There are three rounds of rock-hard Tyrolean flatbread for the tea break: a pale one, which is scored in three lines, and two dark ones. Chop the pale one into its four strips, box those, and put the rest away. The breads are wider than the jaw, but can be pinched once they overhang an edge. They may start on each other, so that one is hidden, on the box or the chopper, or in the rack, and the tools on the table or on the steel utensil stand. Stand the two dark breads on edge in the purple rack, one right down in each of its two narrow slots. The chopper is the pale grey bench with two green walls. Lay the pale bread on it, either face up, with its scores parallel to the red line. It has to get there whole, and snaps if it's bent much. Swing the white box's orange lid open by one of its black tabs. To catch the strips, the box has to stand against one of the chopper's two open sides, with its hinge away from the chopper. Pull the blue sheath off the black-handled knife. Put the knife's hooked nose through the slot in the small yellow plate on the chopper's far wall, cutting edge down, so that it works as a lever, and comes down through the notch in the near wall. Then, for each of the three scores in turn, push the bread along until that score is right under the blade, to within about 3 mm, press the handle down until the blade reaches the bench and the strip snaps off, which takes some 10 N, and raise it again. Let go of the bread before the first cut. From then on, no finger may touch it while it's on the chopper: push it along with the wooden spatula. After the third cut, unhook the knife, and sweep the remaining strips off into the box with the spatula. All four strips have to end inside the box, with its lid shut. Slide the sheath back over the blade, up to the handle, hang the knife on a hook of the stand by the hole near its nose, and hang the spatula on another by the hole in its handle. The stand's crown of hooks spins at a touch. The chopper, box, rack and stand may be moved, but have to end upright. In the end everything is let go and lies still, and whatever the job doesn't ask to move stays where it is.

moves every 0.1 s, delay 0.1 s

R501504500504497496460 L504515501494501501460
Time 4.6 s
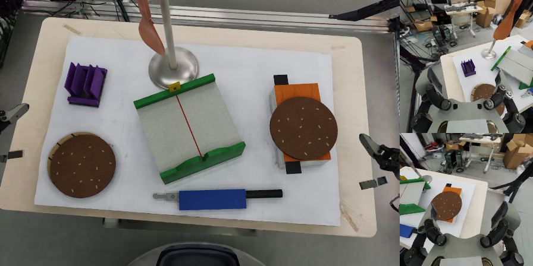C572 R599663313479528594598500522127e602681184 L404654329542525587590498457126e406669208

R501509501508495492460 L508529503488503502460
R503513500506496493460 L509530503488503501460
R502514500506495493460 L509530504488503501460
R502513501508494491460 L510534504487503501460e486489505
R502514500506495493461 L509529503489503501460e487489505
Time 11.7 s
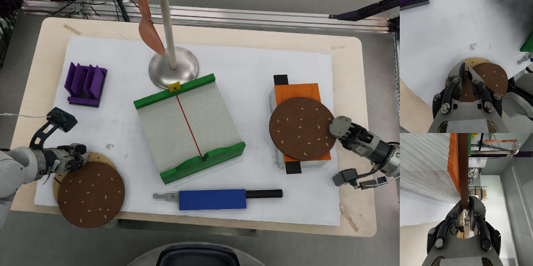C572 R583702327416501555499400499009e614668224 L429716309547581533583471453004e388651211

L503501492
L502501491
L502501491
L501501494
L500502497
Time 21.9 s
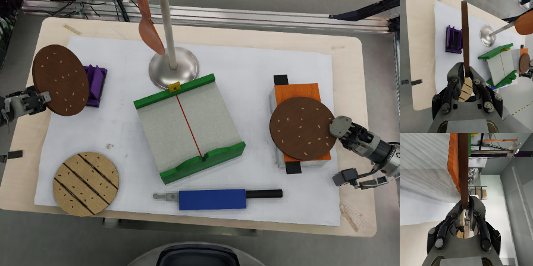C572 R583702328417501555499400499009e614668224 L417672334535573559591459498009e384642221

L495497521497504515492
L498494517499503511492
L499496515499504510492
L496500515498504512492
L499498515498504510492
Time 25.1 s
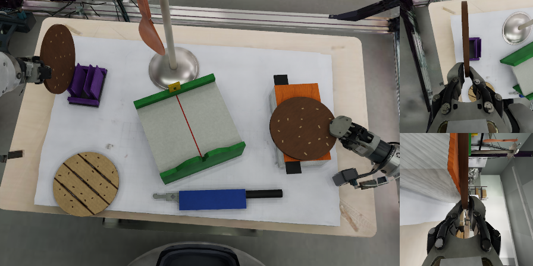C572 R583702328417501555499400499009e614668224 L413676350510586550599498485010e387631243

L500513500
L500510501
L501510501
L501511500
L500509500
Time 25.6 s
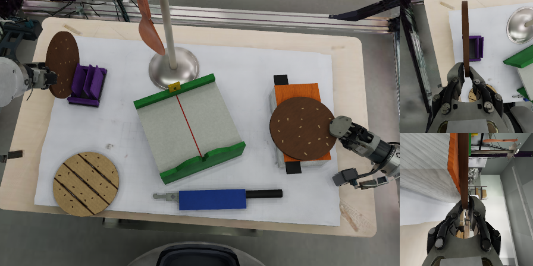C572 R583702328417501555499400499009e614668224 L413683350510586550599498485009e388633243

L500508501
L500508501
L501509500
L501507500
L501504500
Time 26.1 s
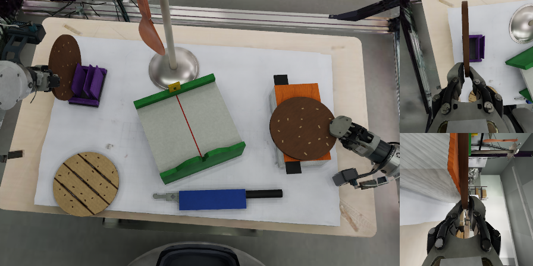C572 R583702328417501555499400499009e614668224 L413686350510586550599498485009e388634242

hold
L500500501500500499516
L500500501500500499516
L500500500500500500513
hold
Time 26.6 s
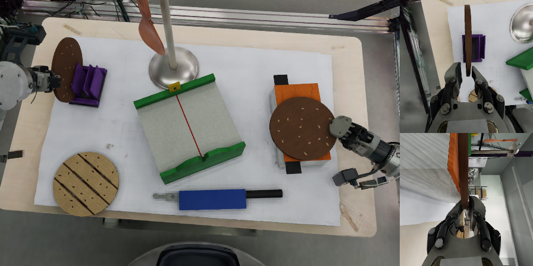C572 R583702328417501555499400499009e614668224 L413687350510586550599497485022e389635242

hold
hold
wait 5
R496483497500503503492 L503485490499500498500
R491465495501505506492 L506469479499500496500
R482464489503506506492 L514474481500500492516
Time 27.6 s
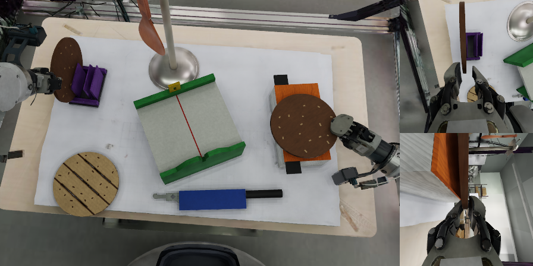C572 R583697328419498559502400500009e616668220 L415684347512587548599495485024e388634241

R477471486503507506492 L524489484499500489516
R475475483503507507492 L529499485498501488511
R472479483503508505492 L527497487499501489500
R469482482503509502492 L526497487499500489500
R467484481503509502492 L527497487498500488500
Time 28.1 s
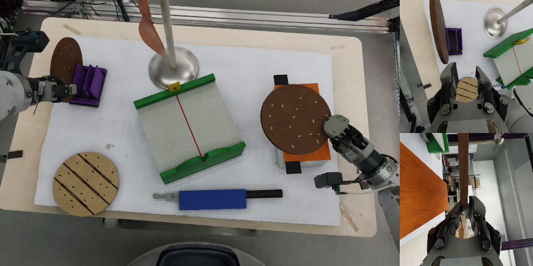C572 R573684323430487571510401493009e621667203 L427678339529584546596475485040e384632236

R478489486502505502492 L516498492499500493500
R481488484500504500492 L516498492499500493500
R480484483499507498492 L525497488498500489500
R473481477499506498492 L528497486498500488500
R478481472496503496492 L527497487499500488500e502512491
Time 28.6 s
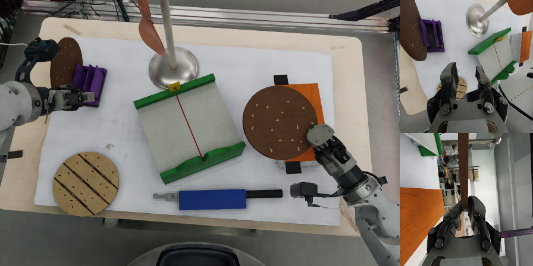C572 R562677315441487580508401490009e624663193 L439677333544578543589458486040e384634233

R483480470493501494492 L527498487499500488500e503514491
R485479469492500492492 L529498486498500488500
R488486479495499495492 L518498491499500493500
R493495490 L520498491499500491500
L528496488498500487500
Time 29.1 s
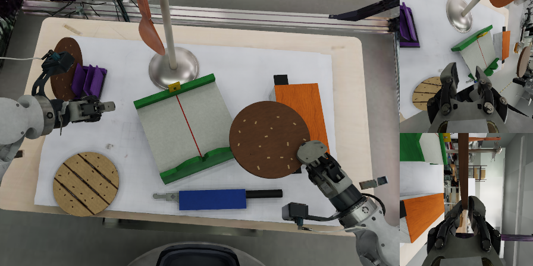C572 R555669304442500582499400500009e632649187 L452676327558570542580441487040e384639229

L528498486498500488500
L527497486498500488500
L531497485498500487500
L528498487498500488500
L528497486498501488500
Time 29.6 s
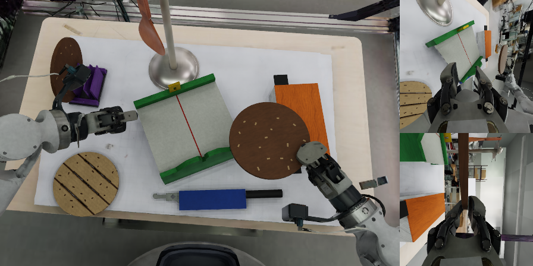C572 R555669303442501582499400500009e632648187 L466675320572557539565425490040e387645225

L531496485498500486500
L529497486499500488500e512520490
L528497486499501488500
L531495486498500486500
L528497486498500488500
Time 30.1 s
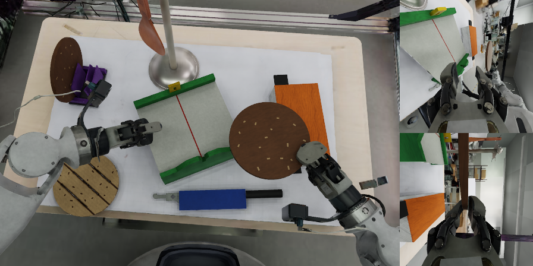C572 R555669303442501582499400500009e632648187 L481673313583541537546412492040e392654220

L529497485498501488500
L531496484498501486500
L529497485498500487500
L529498486498500487500
L530497486498501487500
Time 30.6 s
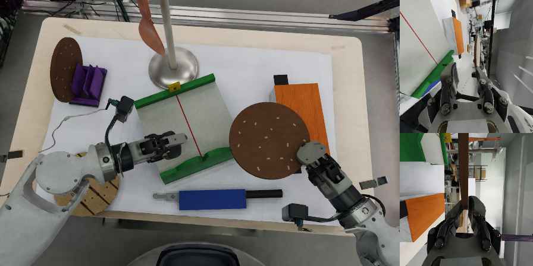C572 R555669303442501582499400500009e632648187 L496671306590522536526403495040e399663215

L527498486497501488500
L515499492498500493500
L512500494499500494500e512509493
L513498494500500494500e513510493
L514499493499500494500
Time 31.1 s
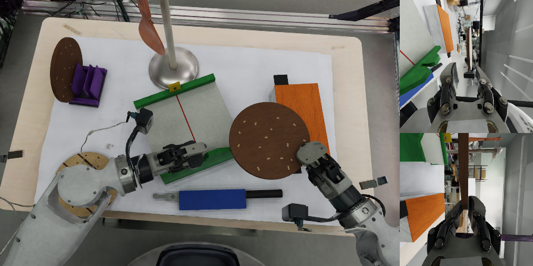C572 R555669303442501582499400500009e632648187 L506670301593508535510401497040e406669211

L511499494499500495500
L509500496499500496500
L507500497499500497500
L506500497499500497500
L506500497500500497500
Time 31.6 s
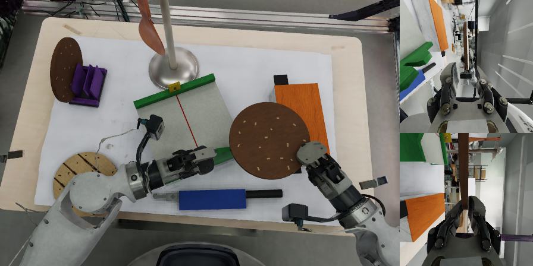C572 R555669303442501582499400500009e632648187 L511669298594502535503400499040e410671209

L507500497500500497500
L505500498
L502500499
hold
hold
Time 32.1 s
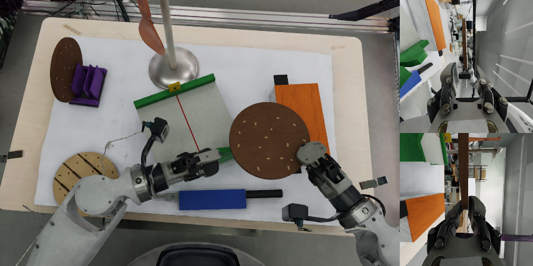C572 R555669303442501582499400500009e632648187 L513669297594499535500400499040e412672209

hold
L507500503
L514500506
L516500506499501499500
L514500505
L511500505
L506500503
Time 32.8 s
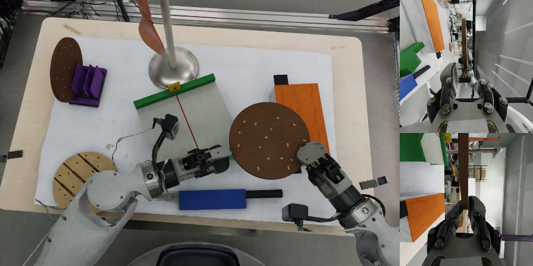C572 R555669303442501582499400500009e632648187 L519669299594499534499400500040e415674212

L505500502
L506501503
L507500503
L507500503
L507500503500501500500
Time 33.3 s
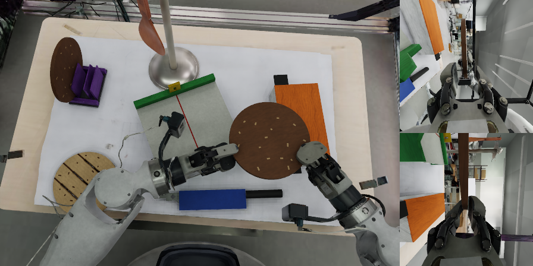C572 R555669303442501582499400500009e632648187 L522669300594499534499400500040e418675214

L504501502500501500460
L501501501500501500460
L501500500500500500473
L500499500500500500492
L500499500500500500492
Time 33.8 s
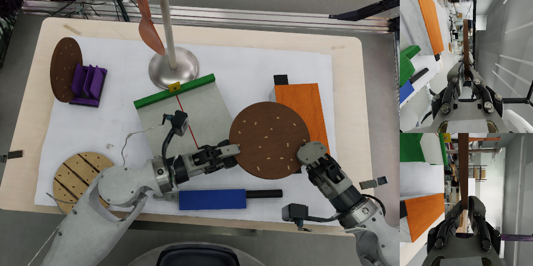C572 R554669303442500582499400500009e632648187 L523670301594499534499400500009e419676215

L500499500500500500492
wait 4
R500500500500500500527
R500500500500500500527
R500500500500500500521
R500500500500500500505
hold
hold
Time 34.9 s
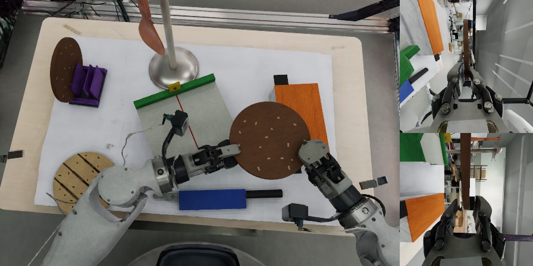C572 R555669303442501582499400500034e632647186 L523669301594499534499400500009e419676215

hold
R509500488
R518500476
R519502470
R513504478
R508514491495505501500 L486499505502499506492
R500524497492508502500 L472498509504498511492
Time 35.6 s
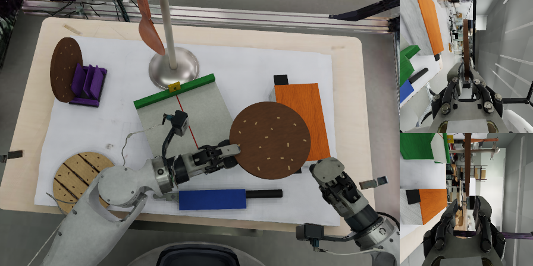C572 R561670294443502582499400501034e633640178 L523669301594500534500400500009e417675215

R496529496491507503500 L466495512505497512492
R495528496491506502500 L467495511505498512492
R496529497491507502500e500506509 L466495511506498513492
R496527497491507502500e498511505 L467495511505497513492
R495527497491507503500 L467495511505497513492
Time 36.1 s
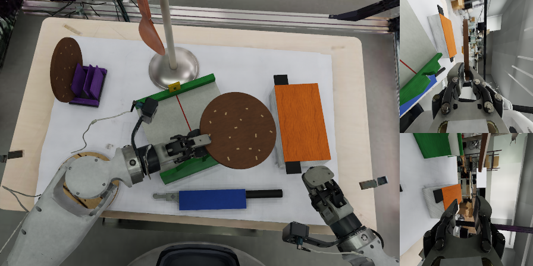C572 R561684293455514588503402517034e632643179 L506668307591517538522403493009e406668217

R496528498491508503500 L466494511505498513492
R497528499492508503500 L466495511505498513492
R498528499492508503500 L466495511505497513492
R498529498491508502500 L466495511505497513492e485485500
R497527498491508502500 L467495511505497512492e487486500
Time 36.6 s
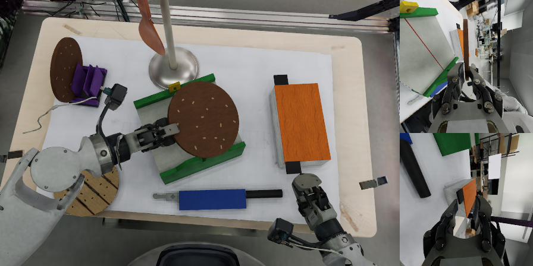C572 R560699292467527590511406532034e627653177 L489666312583534544544411486009e396659218

R498515500495505502500 L467496512505497512492
R498504501 L465497512505497513492
L466496511504498513492
L466496513504498513492
L466496516505497513492
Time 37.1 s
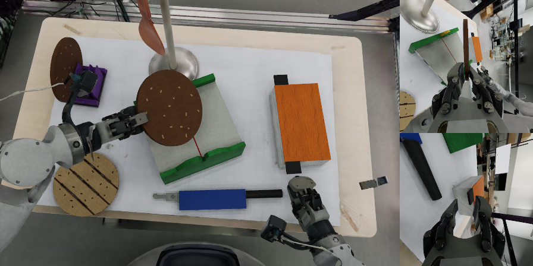C572 R559705291471532590514408537034e623658176 L473665318572547551563424481009e389651219

L465496517505497513492
L479497509503498507492
L480497511503498507492
L473498515503498511492
L467497520504497513492
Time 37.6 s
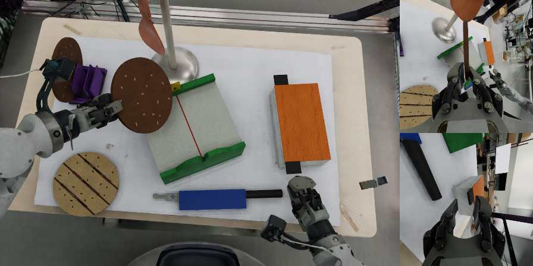C572 R559705291471532590515408537034e623658176 L459664325561555557576438480009e385643220

L480497512503498507492e499496504
L481501512503498508492e499497504
L475503517504497513492
L476502516503497512492
L477504517504497513492
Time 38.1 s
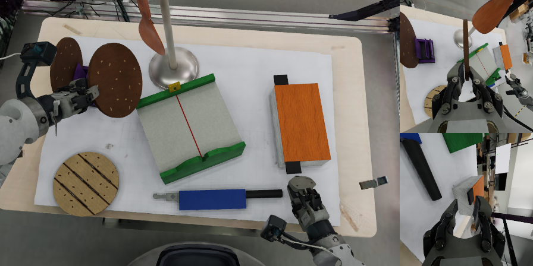C572 R559705291471532590515408537034e623658176 L446664333546562564587456480009e383639223

L473509520505496516492
L483506513503498510492
L485505512503498509492
L481506515504497512492
L483506514504497511492
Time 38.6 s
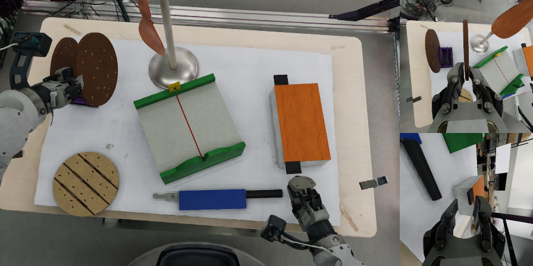C572 R559705291471532590515408537034e623658176 L436667341529565570596477481009e383636227

L491503508502499506492
L493503506501499505492
L491503507502498506492
L492503507502498505492
L493503506501499504492
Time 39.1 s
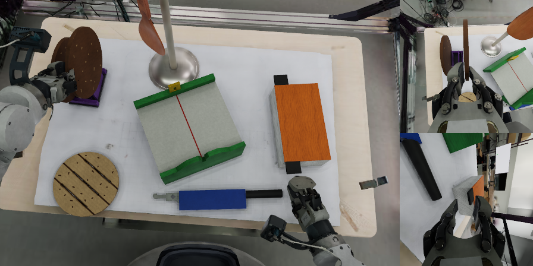C572 R559705291471532590515408537034e623658176 L430669346518565574598491484009e383636229

L494502505501499504492
L494502505502499504492
L495502505501499504492
L494502505501499504492
L496501503
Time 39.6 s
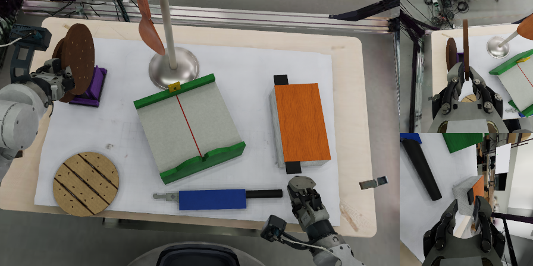C572 R559705291471532590515408537034e623658176 L427670348513564575599498485009e384636230

L498501501
hold
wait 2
L500500500500501500504
L500500499
L500503499
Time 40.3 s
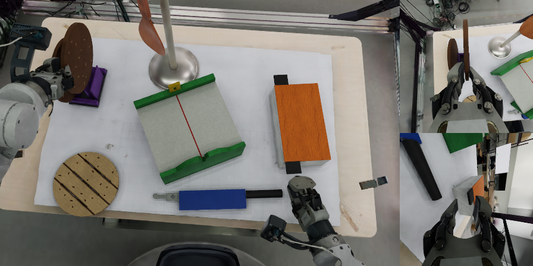C572 R559705291471532590515408537034e623658176 L427670349512564576599499485009e384636231

L500505499
L500505499
L500506499
L500507500
L501505500
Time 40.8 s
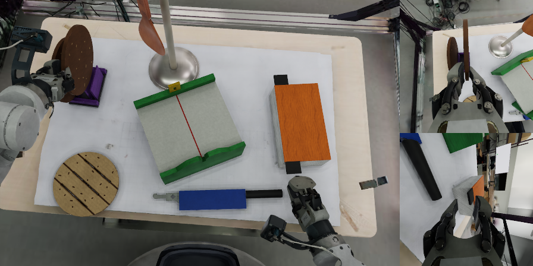C572 R559705291471532590515408537034e623658176 L426672348512564576599499485010e384636230

L501502500
hold
hold
hold
L500511500501500501490
L500519500
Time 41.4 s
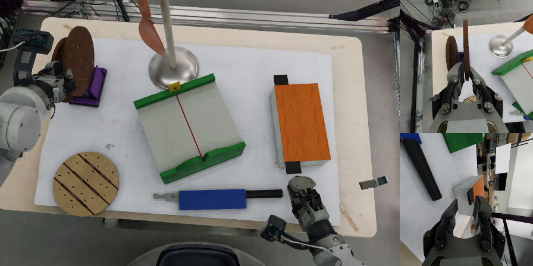C572 R559705291471532590515408537034e623658176 L426673349512564576599500485010e384637230

L501523497
L500513498
L500510499
L500510500
L500511499
